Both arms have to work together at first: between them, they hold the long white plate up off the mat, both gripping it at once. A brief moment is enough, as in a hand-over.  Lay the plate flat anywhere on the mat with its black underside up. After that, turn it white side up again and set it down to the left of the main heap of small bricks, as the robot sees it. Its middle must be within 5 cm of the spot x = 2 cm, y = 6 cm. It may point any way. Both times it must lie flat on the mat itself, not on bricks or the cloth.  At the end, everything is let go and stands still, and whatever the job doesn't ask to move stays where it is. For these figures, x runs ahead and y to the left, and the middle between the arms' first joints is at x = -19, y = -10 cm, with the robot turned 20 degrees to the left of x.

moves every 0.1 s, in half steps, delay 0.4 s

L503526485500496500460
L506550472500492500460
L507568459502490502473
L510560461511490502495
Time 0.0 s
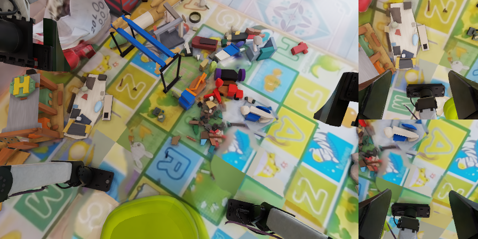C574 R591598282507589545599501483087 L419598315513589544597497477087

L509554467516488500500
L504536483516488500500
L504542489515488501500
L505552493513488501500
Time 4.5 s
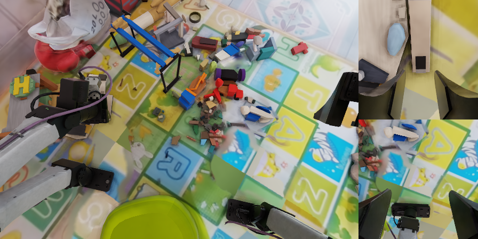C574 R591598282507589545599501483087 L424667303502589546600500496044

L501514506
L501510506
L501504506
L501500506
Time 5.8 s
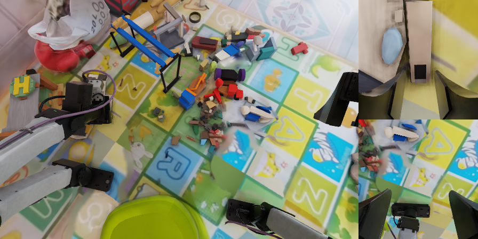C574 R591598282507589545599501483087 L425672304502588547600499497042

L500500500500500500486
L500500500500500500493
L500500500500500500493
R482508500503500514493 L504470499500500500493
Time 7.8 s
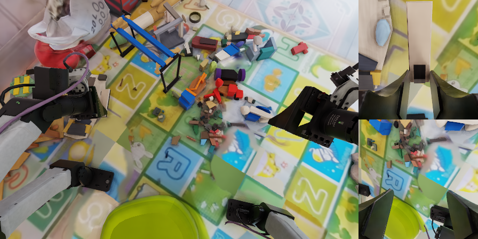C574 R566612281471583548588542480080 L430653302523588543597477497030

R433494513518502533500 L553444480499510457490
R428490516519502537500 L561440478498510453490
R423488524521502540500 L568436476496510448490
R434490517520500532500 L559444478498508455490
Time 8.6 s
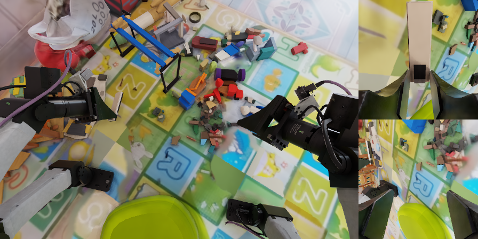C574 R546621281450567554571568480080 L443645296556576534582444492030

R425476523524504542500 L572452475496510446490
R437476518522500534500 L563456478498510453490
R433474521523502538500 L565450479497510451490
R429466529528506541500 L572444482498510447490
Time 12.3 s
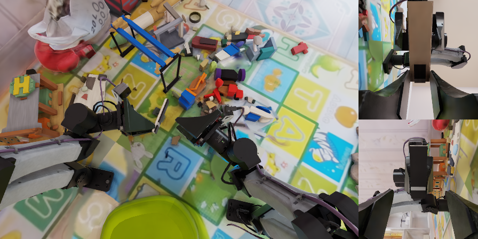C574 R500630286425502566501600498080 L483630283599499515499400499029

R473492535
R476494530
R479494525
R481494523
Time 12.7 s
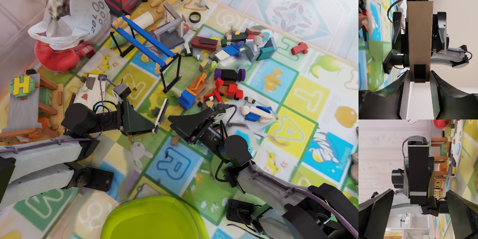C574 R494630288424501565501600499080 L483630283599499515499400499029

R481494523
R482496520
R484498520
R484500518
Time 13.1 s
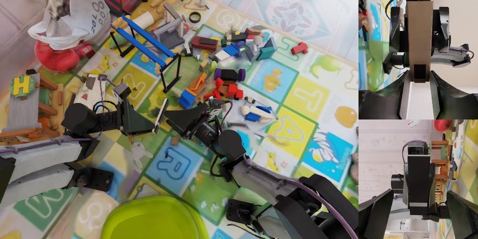C574 R491629291425501566500600499080 L483630283599499515499400499029

R487500515
R489502513
R492502510497500497493
R492502510499500496493
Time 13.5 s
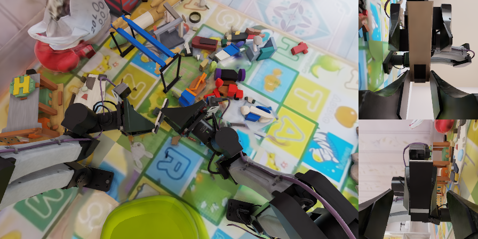C574 R489629293425500566500600500080 L483630283599499515499400499029

R492502510499500496486
R492500510499500496486
R494504508497500497486
R497506503497500497486
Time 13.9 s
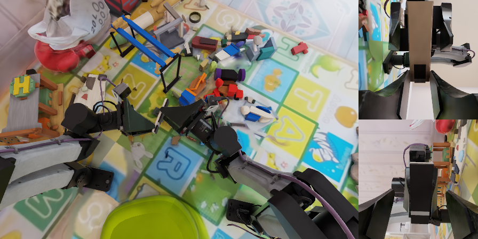C574 R489629293425500566500600500076 L483630283599499515499400499029

R500508500497500497486
R500504500500500498486
R500500500502500498486
R500496500502500500486
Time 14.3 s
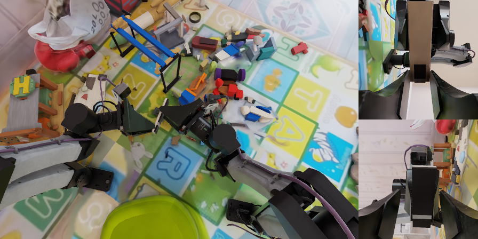C574 R488628295425500566500600500056 L483630283599499515499400499029

R500496500502500500486
R500494500502500502486
R500494500502500502486
R500496500502500502493
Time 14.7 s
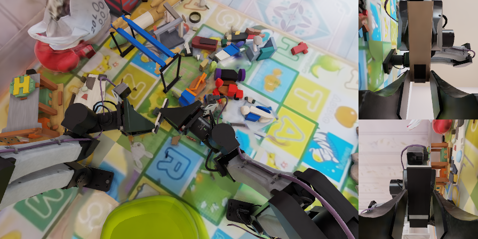C574 R488629295425502566502600498035 L483630283599499515499400499029

R500496500502500502493
R500496500502500502493
R500496500
R500496500
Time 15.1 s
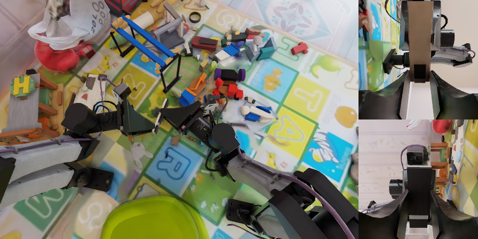C574 R488629295425502566502600498030 L483630283599499515499400500029

R500496500
R500496500
R500496500
R500496500
R500496500
R500496500
R500496500
R500496500
R500496500
R500496500
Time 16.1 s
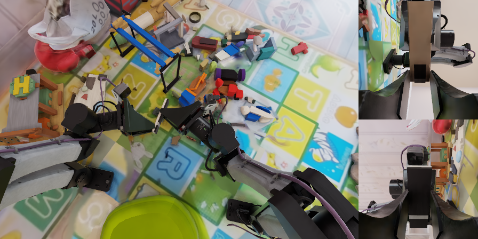C574 R488629295425502566502600499030 L483630283599499516499400500029

hold
hold
hold
R500496500
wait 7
L500500500500500500540
L500500500500500500540
L500500500500500500531
R500506500
R500508500
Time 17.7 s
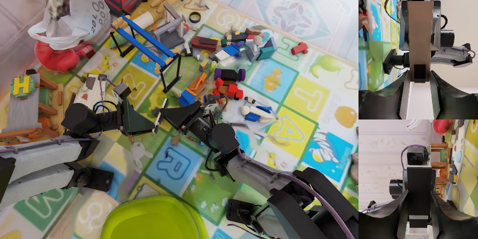C574 R488629295425501566501600499030 L483630283599499516499400500035

R500508500
R500508500
R500508500
R503512493492498481490 L477500507
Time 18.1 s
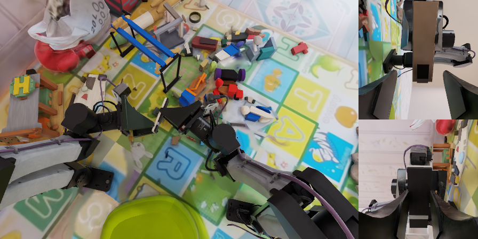C574 R488628295425500566501600501030 L483630283599499516499400500071

R507518486486498466490 L453502517
R499526476483496453490 L437504520504502516500
R489534468484494446490 L435506511508506533500
R478562466478494441490 L438508500508510545500
R480584468475498434490 L438528498502510555500
R488588472474500432490 L429558494488508564500
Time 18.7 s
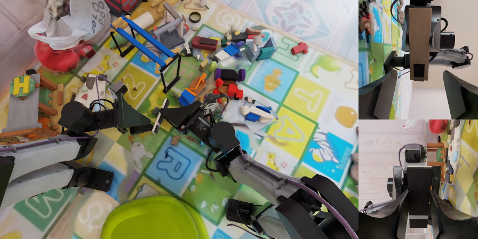C574 R488628294425507566508600498030 L479630286598500519500400500071

R492578473477502433490 L420560489489506568500
R496572474479502435490 L412550483495508569500
R498578474479502433490 L409546478498508572500
R503590477476502430490 L408554474496508573500
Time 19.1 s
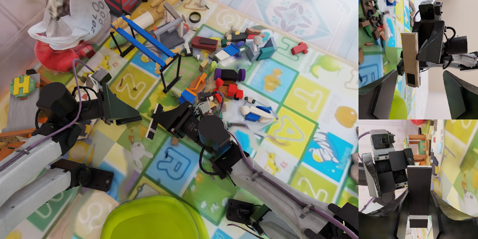C574 R482631290426528561531595494030 L470626291597512522515402488071

R505602476475502428490 L412560467494508571500
R513604475475500426490 L419562461492510565500
R517602474475500428490 L423554466494508563500
R519596475477500427490 L423548476497506560500
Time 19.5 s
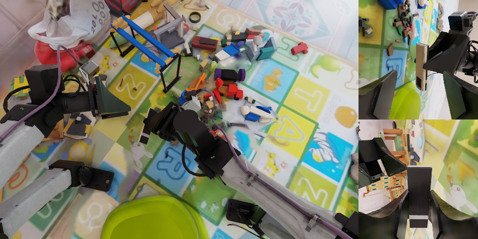C574 R476634288434548558553584490030 L460629296589538526542410486071

R523594474477500427490 L424544482499504560500
R529592475477500425490 L425544484499502560500
R535592474477500425490 L425540484501502559500
R542590476477500425490 L425538484503502559500
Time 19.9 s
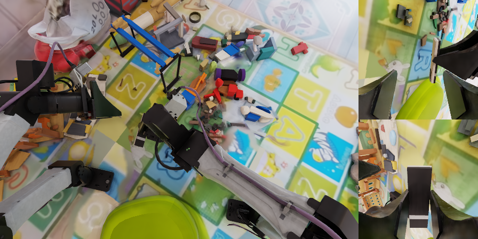C574 R470644286450569552574565485030 L448636294573564526568429484071

R550588474477498425490 L427534484507502558500
R555572473482498437490 L447526483503504542500
R561566472482498440490 L452530480501504539500
R562558474483498442490 L457536475496502536500
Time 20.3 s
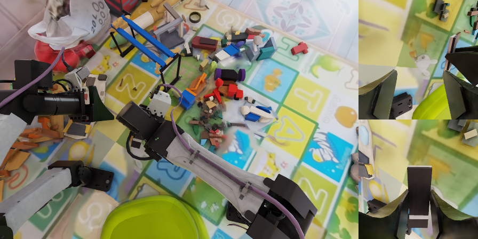C574 R466652286469583546589543482030 L437642294552581528586451484071

R555554479484498446490 L459540474496502536500
R554550477485498450490 L467532479498502529500
R559546472486498458490 L470526484500502527500
R557538473490500465490 L473524488499502525500
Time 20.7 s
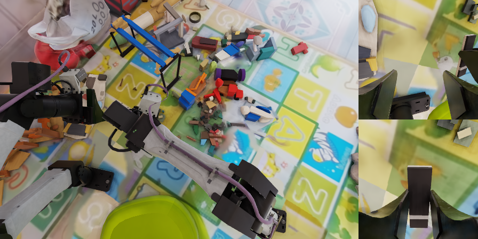C574 R465660286486590541596523482030 L430645294534588533594471482071

R554534475491500469490 L475522489499504525500
R550536478492500473490 L475524489499502525500
R549538479492500473490 L475522489501502524500
R547538479492500475490 L477520489501500522500
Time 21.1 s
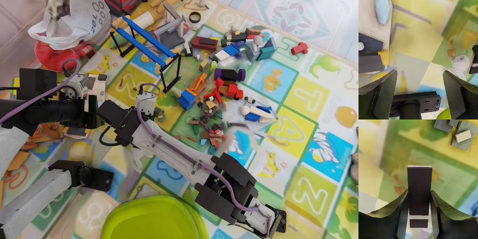C574 R465664287496592538598512482030 L425648292522592533597484483071

R547538479492500475490 L481516490499500515500
R547538479490500476490 L486512493498500511500
R547538479490500476490 L490510492497500507500
R547538479490500476490 L492510492
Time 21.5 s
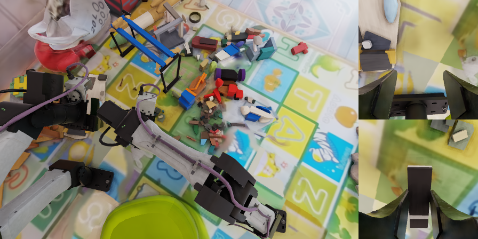C574 R466664287497592538598511482030 L423650291513593534598493481071

R545534480491500477490 L494510491
R539524481494498481490 L494510491
R527512486495498487490 L496508493
R515504493496500493490 L497506495
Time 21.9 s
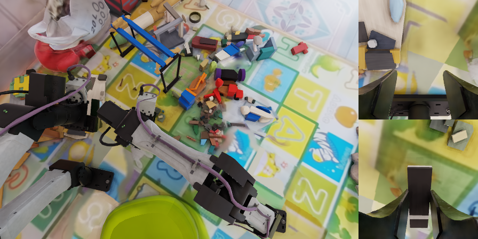C574 R466665287499593538598509481030 L422651291510593535598497481071

R505500495 L499504496
hold
R496498501
R494496501
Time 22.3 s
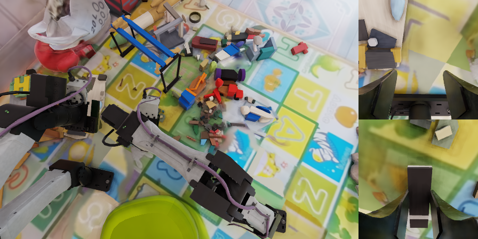C574 R471669285506593535598500482030 L421652290508594534598498481071

R494496501
R495496503
R494496501
R494496501
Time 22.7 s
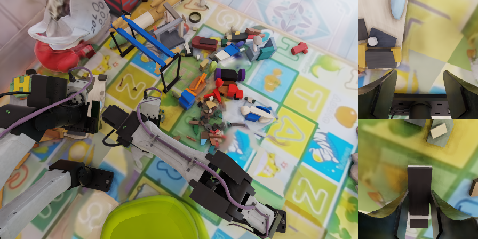C574 R472669284508594534598498482030 L421652290508594534598499481071

R495496503
R495496503
R495496503
R496498501
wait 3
R500504500
R500508500
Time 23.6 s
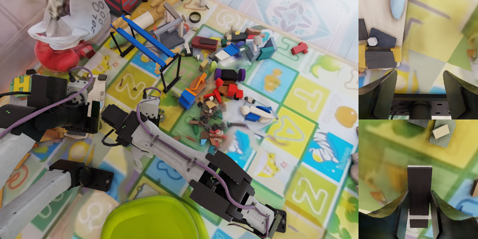C574 R472669284507594534598499482030 L421652290508594534598499481071

R500512500
R500516500
R500518500
R500520500
R498522500
R498524500
R498528500
R500528500
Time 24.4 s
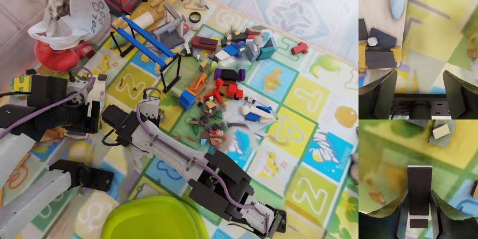C574 R472670284508594534598498482030 L421652290508594534598499481071

R498528500
R496526501
R495526503
R495528503
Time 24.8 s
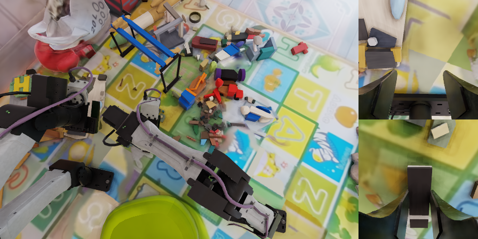C574 R472671284509594533598497482030 L421652290508594534598499481071

R500500500500500500490
hold
R498498500
hold
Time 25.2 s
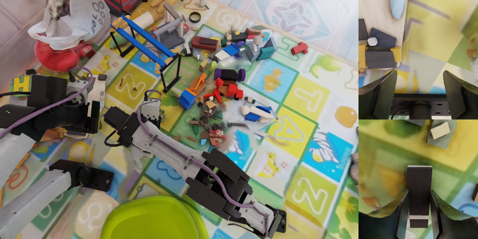C574 R472673284509594533598497482030 L421652290508594534598499481071

R498498500500500502514
R498496500500500502511
R498496500500500500530
R498496500500500500521
R498498500500500500514
hold
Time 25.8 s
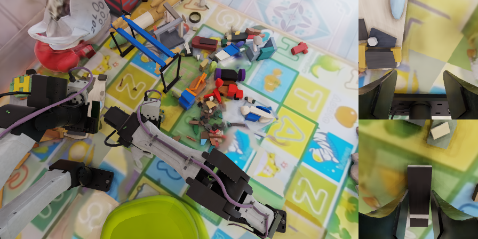C574 R472673284509594533598497482036 L421652290508594534598499481071

hold
R503502497
R504478499
R502454500
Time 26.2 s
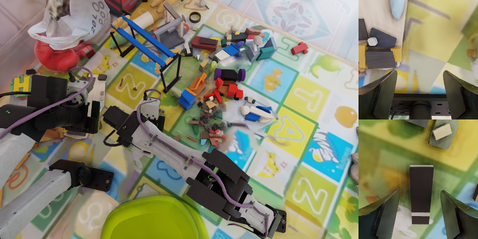C574 R472672284508594534598498482062 L421652290508594534598499481071

R510428498504500516500
R521414495507500529500
R527418494505500532500
R519402504513500546500 L520500496
R520402516515500556500 L541502493
R531418509514498552500 L549504491
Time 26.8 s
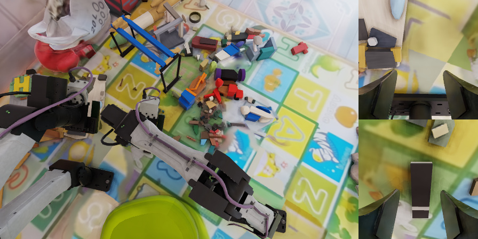C574 R473669283509594533598497482062 L421652290508594534598499481071

R527420512514498554500 L557506489500488500500
R521424512517496556500 L566508491500484500500
R527428508516494554500 L578510491500482500500
R511438512516494545500 L555508500502480500500
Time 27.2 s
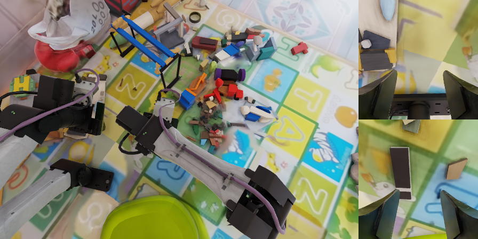C574 R483659279498594534598509480062 L426652289510594533597499475071

R511436512517494547500 L557506508504476499500
R518438508517492549500 L566502510508476498500
R537438502518494551500 L584502508506480499500
R521436510518494545500 L571494515509482494500
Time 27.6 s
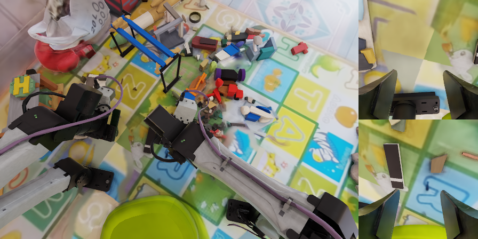C574 R492652277483592536594526478062 L438654285510595531595499470071

R514434509521492547500 L573490522510480491500
R518438506521490547500 L578494519511480493500
R531444501521490547500 L586498515509484496500
R523440503522490542500 L579498513509486494500
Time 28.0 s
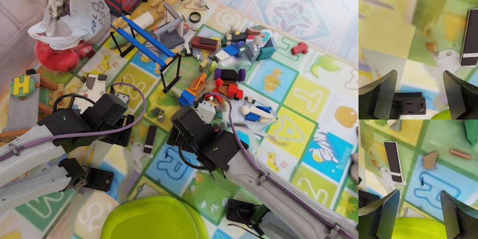C574 R501648276471588538589540477062 L447657281507595529596502472071

R512442506522488542500 L565496516509484494500
R505448505521488538500 L555498518509484494500
R505454505520490534500 L551500517507486494500
R501452504522490532500 L543500517507486494500
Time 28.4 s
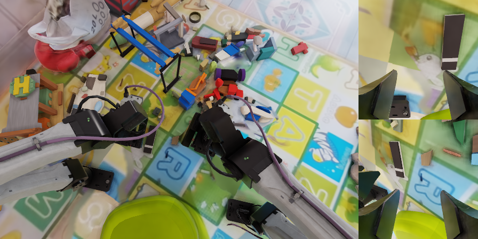C574 R509645275459582541582553476062 L457658280506595530596502474071

R497452507523490530500 L539498518507488494500
R497454507523490528500 L537496518507490496500
R498456509524490525500 L537496516507490496500
R498458509524490525500 L537496516507490496500
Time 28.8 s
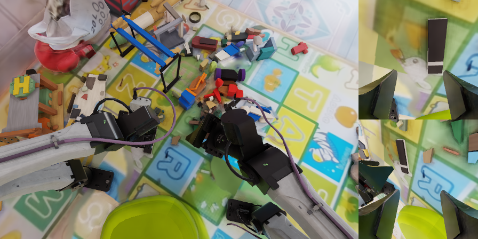C574 R513642274451576542575562476062 L464660279506595531597501476071

R500458508524492523500 L534496515505490497500
R496458509523492521500 L528496516505492497500
R492460508523492519500 L522494517505492497500
R488462509522490516500 L519494518505492497500
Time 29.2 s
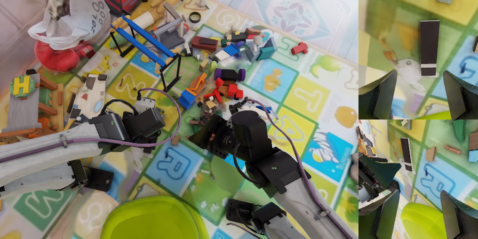C574 R515641274446572543571567477062 L467661279507595532597501477071

R490464510522492516500 L516494517505492497500
R491464512522492514500 L516494517505492497500
R491464512522492514500 L516494517506492499500
R491468512519494512500 L514494515506494499500
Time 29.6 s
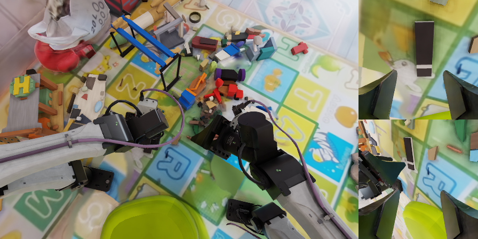C574 R516640273443570543568570478062 L469661279507595532597501477071

R492476510516496509500 L509496510
R494484510512498506500 L503498503
R496490509507500503500
R497494507
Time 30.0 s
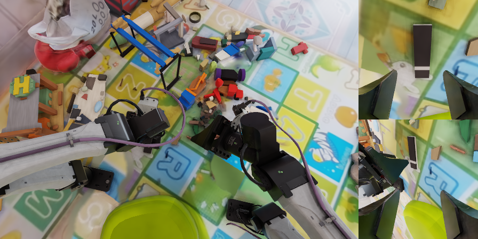C574 R516638273440566544566573481062 L470661280507594533598500479071

R501498504
hold
hold
hold
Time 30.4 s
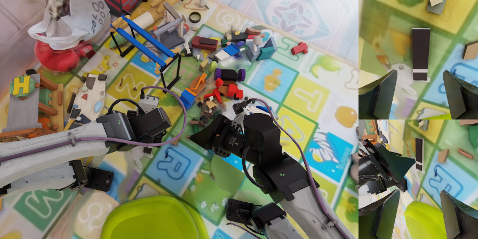C574 R515636274437562547564576487062 L471660281507594535598500481071

L502522508
L504544516
L502560520
L496568519
L489562517
L491552514
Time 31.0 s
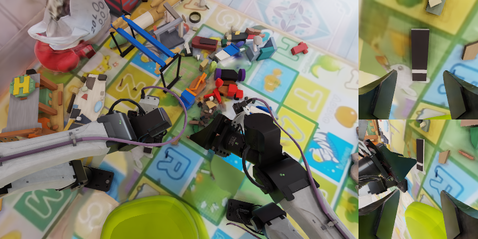C574 R515636275437561547564576487062 L472661282507593535598500481071

L492538508
L488530503
L485522499497504503500
L483520496495504503500
